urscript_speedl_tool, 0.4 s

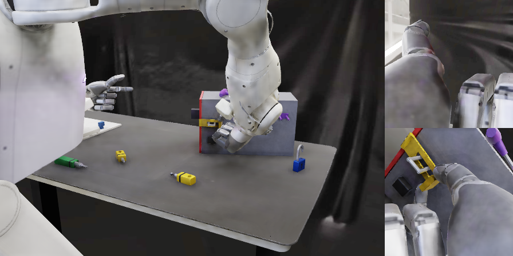R 79 296 1001, -56 -1 83, 0 -100 -1, 21, tips -42 -85 195, -39 -111 194, -23 -77 97, -3 -80 91, 15 -86 82. L -221 222 1201, 99 -16 -2, 11 55 83, 97, tips -57 47 199, -60 162 196, -20 77 100, 0 78 93, 19 82 85. Camera 397, 0 29 96, 100 0 0

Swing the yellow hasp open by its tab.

speedl(in_tool([0.047, 0.002, -0.016, 0.00, -0.63, -0.01]), a=5) # right
rq_move(212) # right
set_thumb([0.000, 0.000, 0.000]) # right
set_index([0.000, 0.000, 0.000]) # right
set_middle([0.000, 0.000, 0.000]) # right
set_ring([0.000, 0.000, 0.000]) # right
set_little([0.000, 0.000, 0.000]) # right
speedl(in_tool([0.000, 0.000, 0.000, 0.00, 0.00, 0.00]), a=5) # left
rq_move(0) # left
set_thumb([0.000, 0.000, 0.000]) # left
set_index([0.000, 0.000, 0.000]) # left
set_middle([0.000, 0.000, 0.000]) # left
set_ring([0.000, 0.000, 0.000]) # left
set_little([0.000, 0.000, 0.000]) # left
